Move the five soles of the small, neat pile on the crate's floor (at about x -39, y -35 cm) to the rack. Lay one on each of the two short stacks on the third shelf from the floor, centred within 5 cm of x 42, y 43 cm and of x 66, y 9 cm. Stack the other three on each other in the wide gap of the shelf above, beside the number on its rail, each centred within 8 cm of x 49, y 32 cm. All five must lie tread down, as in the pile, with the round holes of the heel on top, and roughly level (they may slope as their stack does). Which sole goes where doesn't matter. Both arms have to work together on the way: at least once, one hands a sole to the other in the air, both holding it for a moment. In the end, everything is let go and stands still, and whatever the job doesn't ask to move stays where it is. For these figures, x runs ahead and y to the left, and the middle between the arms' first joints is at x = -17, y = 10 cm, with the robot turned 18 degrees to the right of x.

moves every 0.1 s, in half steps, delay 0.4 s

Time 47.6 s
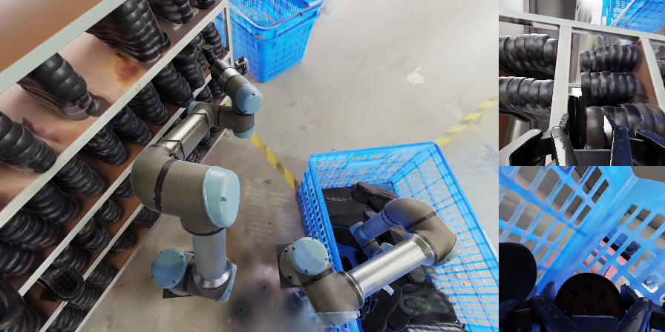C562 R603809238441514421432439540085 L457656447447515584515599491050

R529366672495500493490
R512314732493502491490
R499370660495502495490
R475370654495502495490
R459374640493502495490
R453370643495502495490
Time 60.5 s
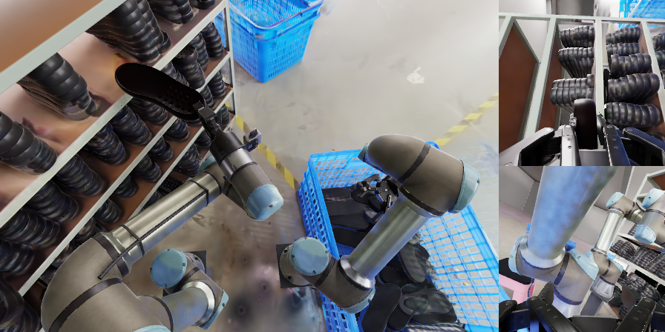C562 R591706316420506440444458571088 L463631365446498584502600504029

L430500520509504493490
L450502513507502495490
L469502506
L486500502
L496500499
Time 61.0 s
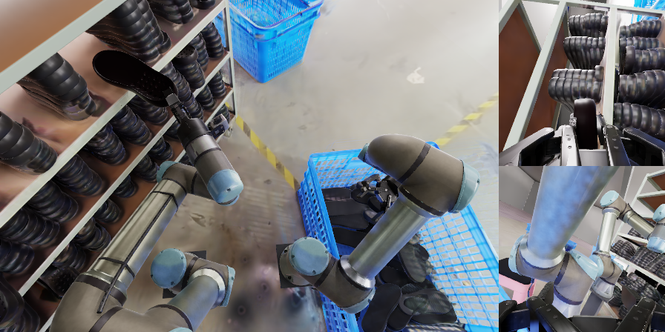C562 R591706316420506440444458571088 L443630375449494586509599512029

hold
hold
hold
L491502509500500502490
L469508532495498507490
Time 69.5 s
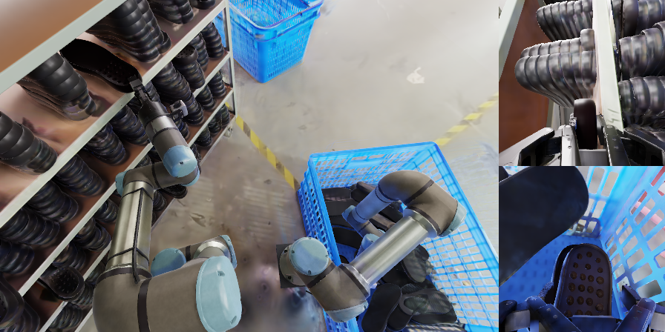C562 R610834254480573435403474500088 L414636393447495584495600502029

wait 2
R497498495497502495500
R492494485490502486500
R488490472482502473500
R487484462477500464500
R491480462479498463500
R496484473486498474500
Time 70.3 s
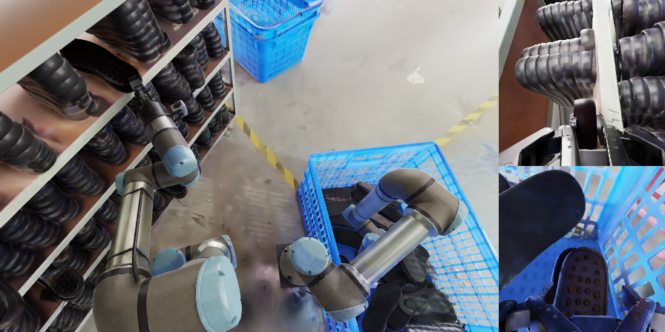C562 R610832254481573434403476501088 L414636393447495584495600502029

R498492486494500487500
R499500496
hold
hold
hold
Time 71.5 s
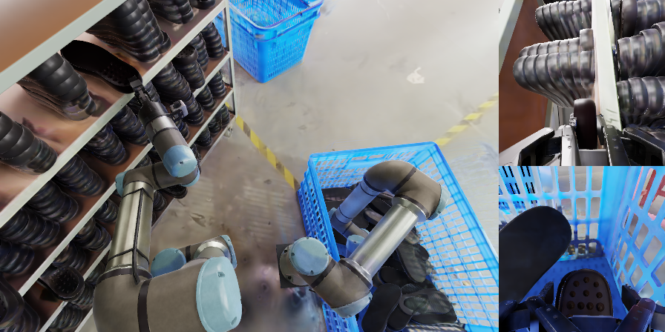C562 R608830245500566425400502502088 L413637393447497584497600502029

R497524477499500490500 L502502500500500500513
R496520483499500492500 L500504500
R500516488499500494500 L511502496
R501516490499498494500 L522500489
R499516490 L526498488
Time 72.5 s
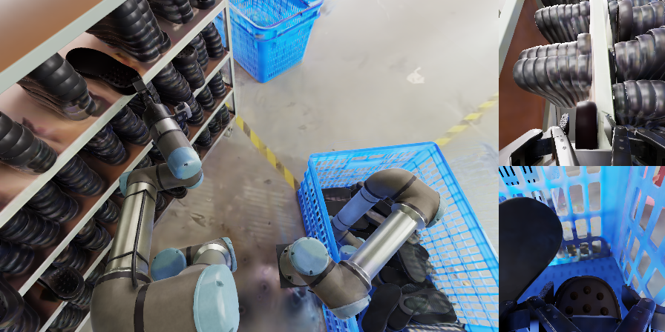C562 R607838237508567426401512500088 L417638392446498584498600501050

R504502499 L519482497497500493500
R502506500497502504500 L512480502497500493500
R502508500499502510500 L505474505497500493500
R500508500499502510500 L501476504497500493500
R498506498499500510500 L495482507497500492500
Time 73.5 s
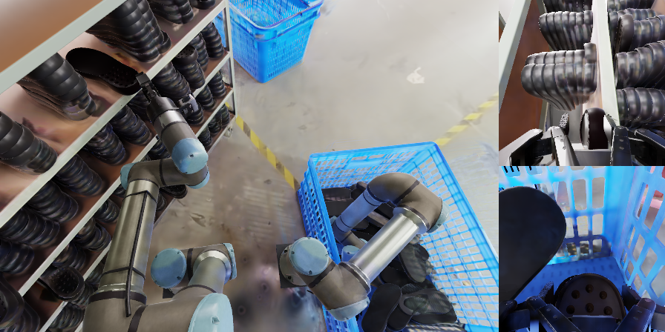C562 R608840236504565424400507501088 L422632390447507584507600496050

R498502500 L478498513500500498500
L476498513
L478498513
R498502500500500502490 L478498513498500498500
R498500500500500502490 L476498515
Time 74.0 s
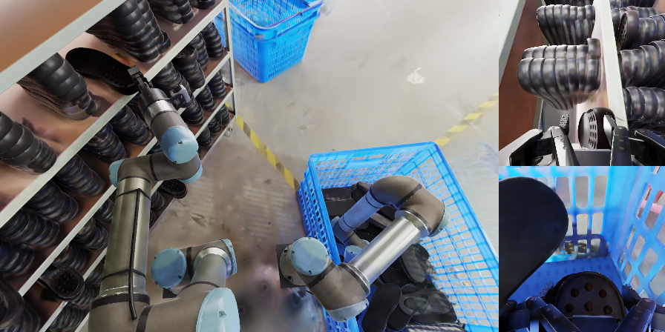C562 R608841236499565424400502502088 L418630393447511584511599493050

R498500500500500502491 L478500513
R500500500500500500493 L478500513
R500500500500500500493 L478498513500500498500
R500500500500500500493 L478498513
L478498513
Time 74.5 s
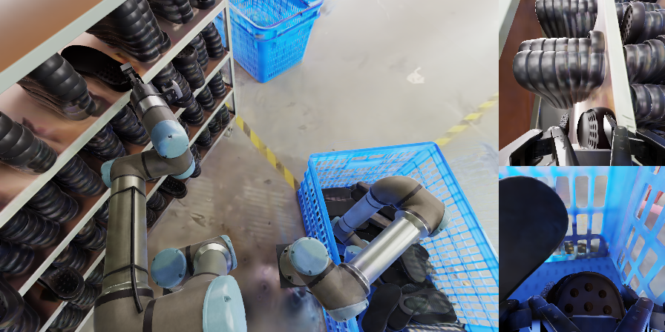C562 R608841236499565424400501502086 L412630396447513584513599493050

L476498513498500498500
L476498513
R500496500 L480498511
R498494502496500499490 L482500512
R498490502 L480498511
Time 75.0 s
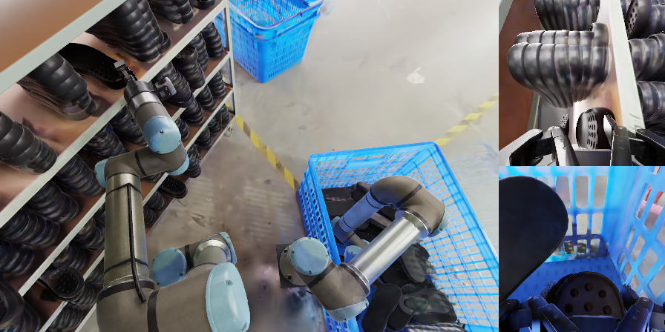C562 R608841236499565424400501502086 L408630399447513584514599493050

R500492502 L485498508498500498500
R500492502496500497490 L496496501500500500500
R501490504 L507494497
R499488504494500497490 L513492494503500505500
R500490502 L513494494
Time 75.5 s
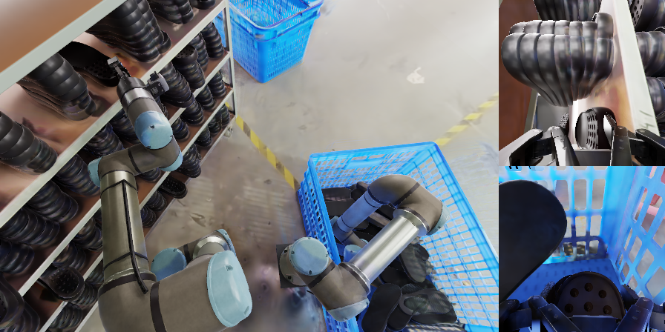C562 R607840236499564423400501502086 L403630402448515584515599492050

R499492504496500499490 L511494494501500504500
R500492502 L509496495
R500494502 L507498497
R499490504494500499490 L509490493503500505500
R501484506492502499490 L514480490505500509500
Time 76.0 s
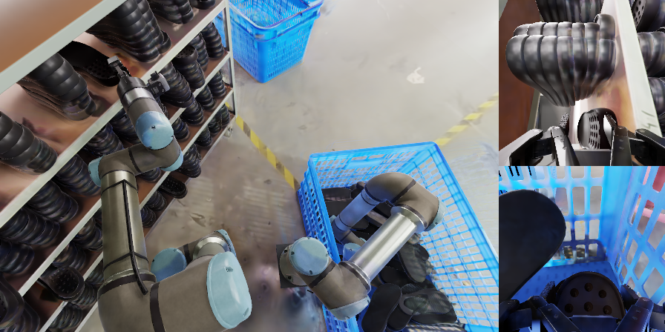C562 R607838237500562421400502503086 L404629401447513584513599493050

R499480506490502499490 L514476488506500511500
R499488504 L509486493503500507500
R501496504 L505494497
L502500500
hold
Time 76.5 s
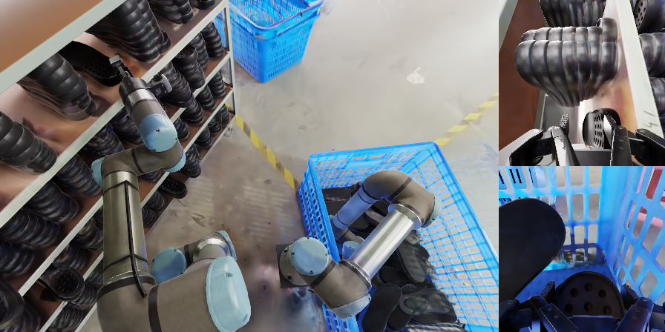C562 R607836238499558419400503503086 L406626400447509584509599495050

hold
R500498500
R498490502495500505490
R493480503490504513490
R493468507485506522490
R493458509482510528490
R494448513477510531490
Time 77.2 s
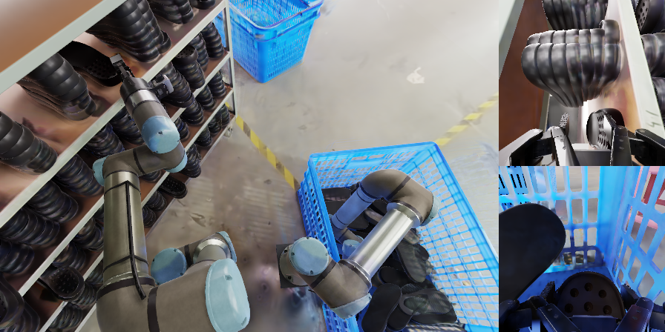C562 R606835238499557418400503503086 L407625399447507584507600496050

R495440518475512533490
R500434524473512532490
R506430529473514534490
R511428532475514533490
R515430535475512531490
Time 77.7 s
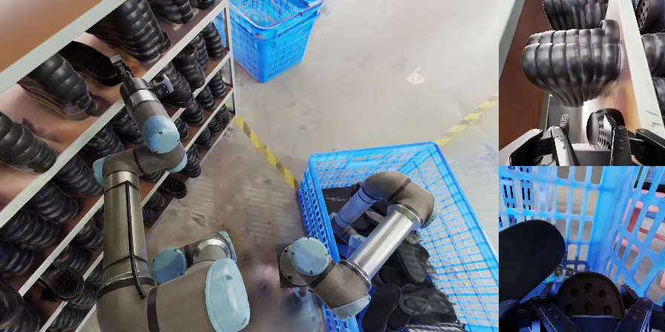C562 R605826240484543411402485510086 L407625399447507584507600496050

R517436535478510527490
R519448533480510523490
R517460525485508518490
R510476516490504511490
R503488507495502505490
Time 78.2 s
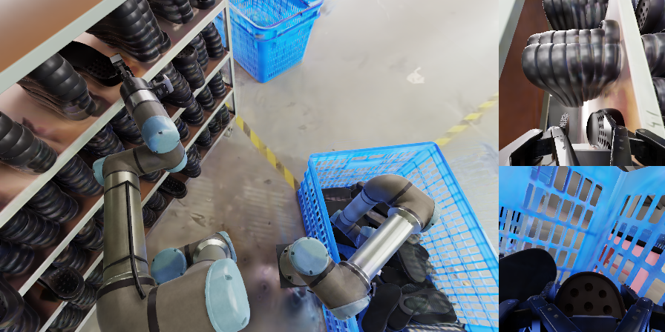C562 R607810247467517407410463525086 L407625399447507584507600496050

hold
hold
hold
hold
R499490510
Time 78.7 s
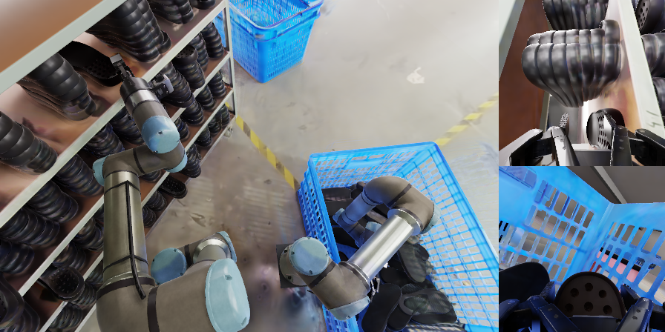C562 R610803252462505408416457533086 L407625399447507584507600496050

R496460538502508500490
R492416580502516498490
R484372621502524498490
R468336649501530496490
R449310666500534498490
R430292672500538498490
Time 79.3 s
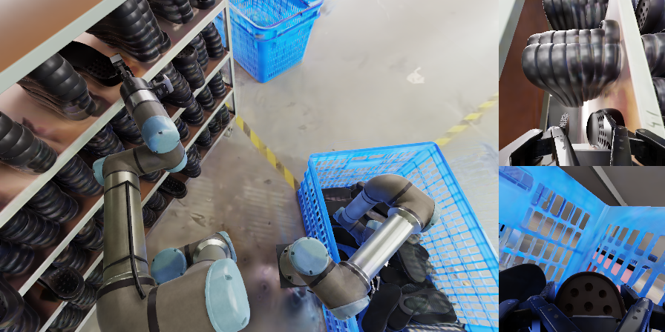C562 R609798256459505409417456535086 L407625399447507584507600496050

R415288665500536498490
R405292650500536498490
R404308629500532498490
R412338602500530500490
R428374574500522498490
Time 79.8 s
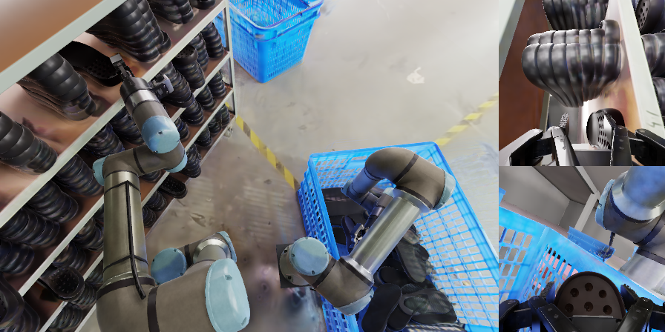C562 R599758291437506422428457555086 L407625399447507584507600496050

R453422544500514500490
R479464519
R493492503
hold
hold
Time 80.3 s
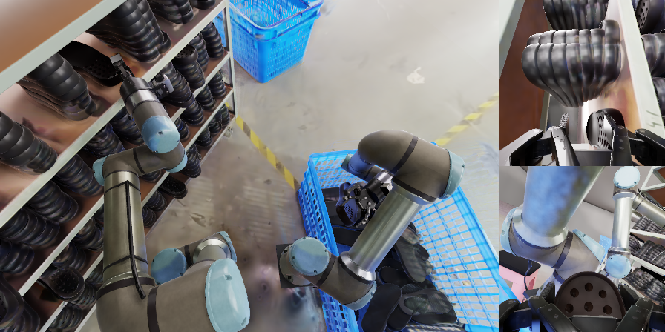C562 R579721316421506439443458570086 L407625399447507584507600496050

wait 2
L519506507498506500500
L575520525494520499500
L653540543488540498500
L728560548484560498500
L778572531480572499500
L805580500478576501500
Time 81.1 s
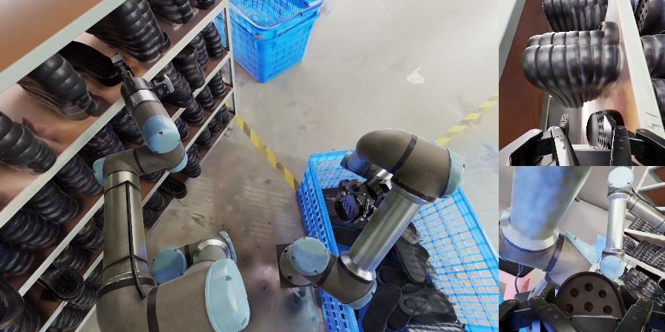C562 R578718317420506440444458571086 L409625400449508585507600495050

L700552489486548502500
L687550469488546502500
L687550451488548502500
L720560433485558504500
L637538449492536503500
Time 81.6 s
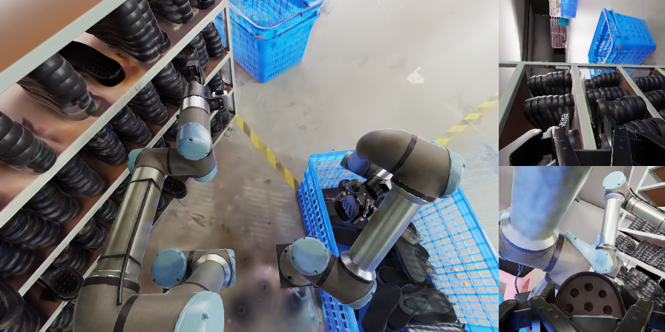C562 R578718317420506440444458571085 L464639406494521598501598479050

L560520474496516501500
L513508492
hold
hold
hold
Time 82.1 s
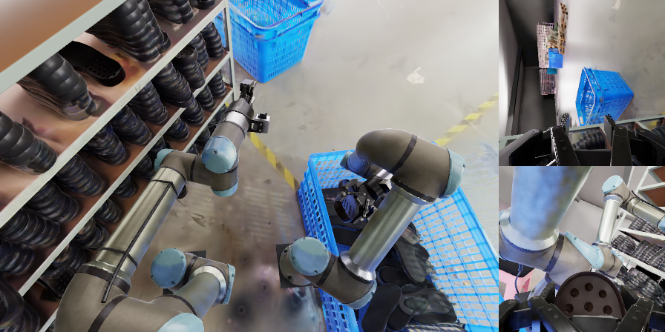C562 R578718317420506440444458571085 L501648396526529592491596473050

L515510494498504502500
L558538478491516507500
L619576449484532512500
L673614410477546519500
L706640366472558524500
L714658325471566530500
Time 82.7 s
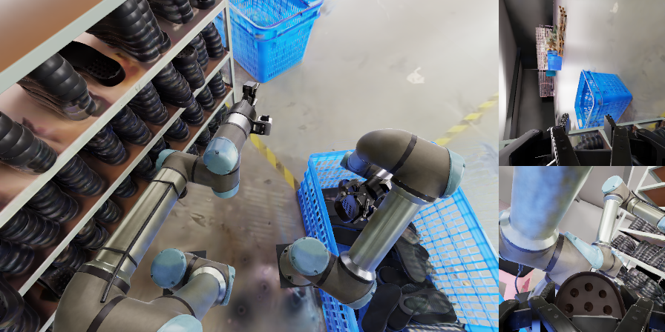C562 R578718317420506440444458571085 L504650394528530591490595472050

L635604376481544519500
L622606356483546522500
L621618322482552526500
L606602342485546522500
L577592350487540518500
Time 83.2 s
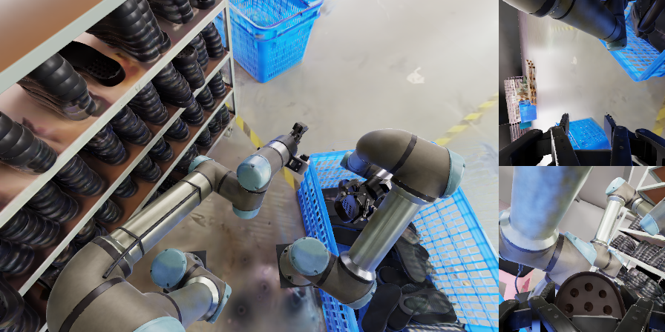C562 R578718317420506440444458571085 L544677368553552567461585464050

L561590345489540519500
L565602316489546523500
L533564384494530515500
L514528447497512508500
L502508486
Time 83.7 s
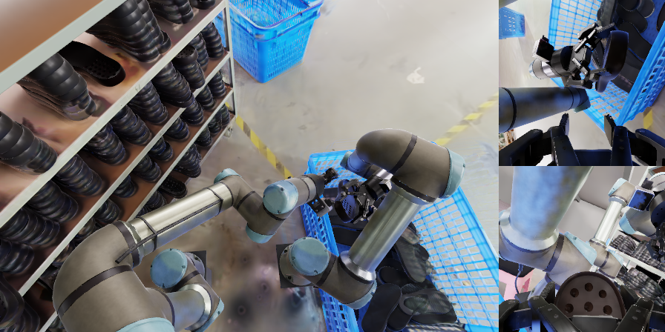C562 R578718317420506440444458571085 L566699335561568540438573472050

hold
hold
hold
L515520506
L542558518
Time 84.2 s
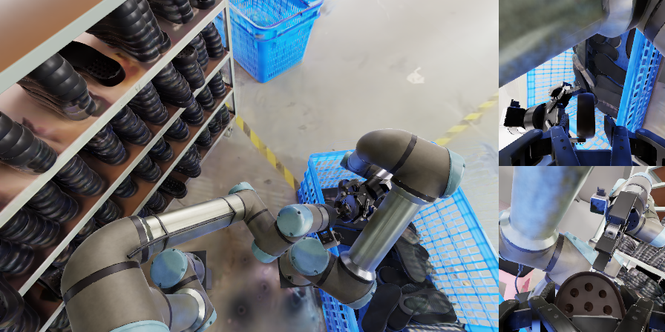C562 R578718317420506440444458571085 L572710315561575527427566481050

L553574524
L534550515
L509514505
L500498500
hold
hold
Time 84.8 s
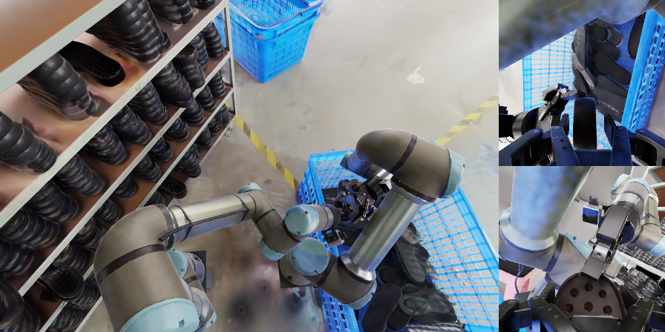C562 R578718317420506440444458571085 L578719318561575527427566481050

hold
L500500500500500500472
L500500500500500500472
L500500500500500500473
L500500500500500500487
L500500500500500500493
L500502500500500500493
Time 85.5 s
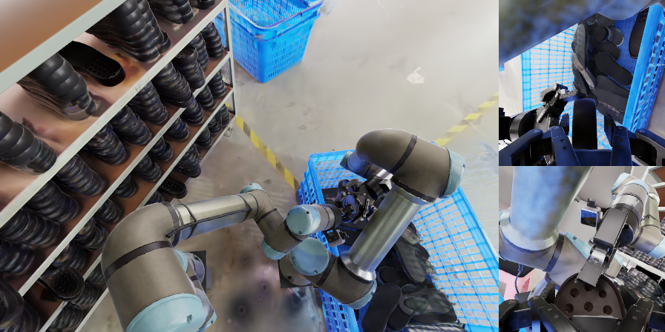C562 R578718317420506440444458571085 L579720318561575527427566481042

L500502500500500500493
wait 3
R500500500500500500514
R500498500
R500500500
hold
R502498498
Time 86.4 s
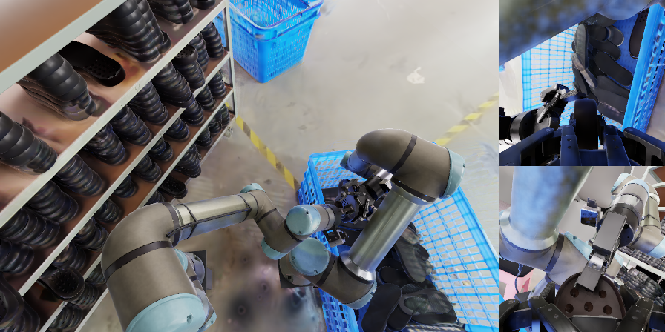C562 R578718317420506440444458571086 L579720318561575527427566481029

R502494498
R507486497
R509480495
R513478496
R514480500
R516482502
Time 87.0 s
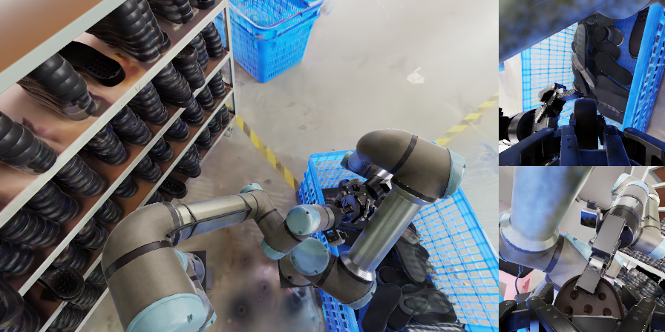C562 R578717317420506440444458571088 L579720318561575527427566481029

R518484503
R522484501
R524482500
R520486499
R522486499
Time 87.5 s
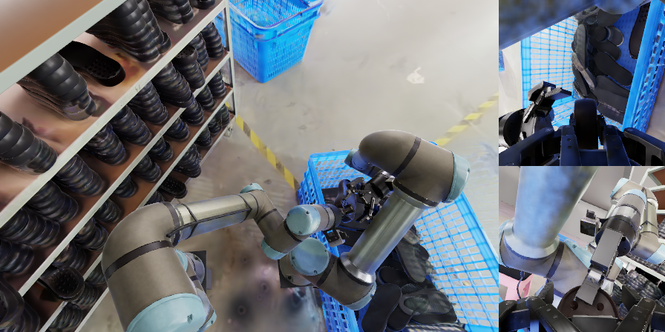C562 R581713317420506440444458571088 L579720318561575527427566481029

R525486498
R523486497
R521486497
R522484499
R522484499
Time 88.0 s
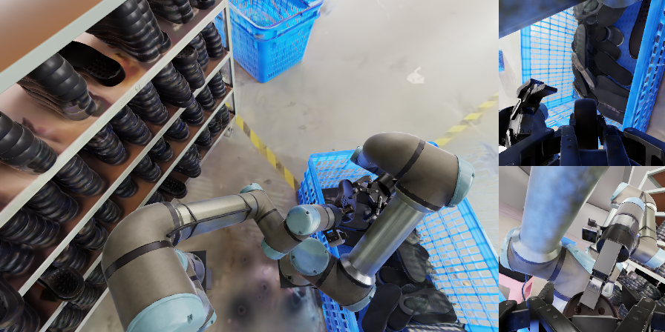C562 R586710317420506440444458571088 L579720318561575527427566481029

R512492500
R504498499
hold
hold
L499496506
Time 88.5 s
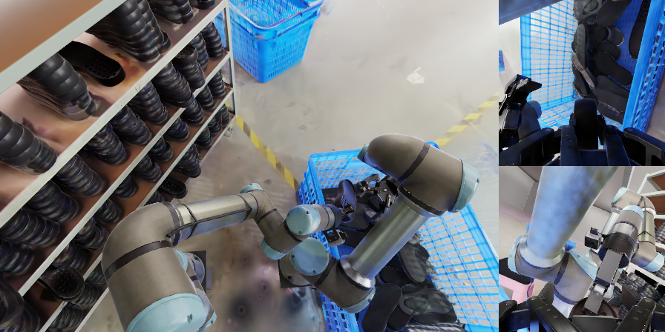C562 R591706316420506440444458571088 L579720318561575527427566481029

L495486521504494499490
L487468545512488498490
L480446570521480495490
L471428591527474494490
L458410607531466492490
L444392619534460491490
L427376623536454489490
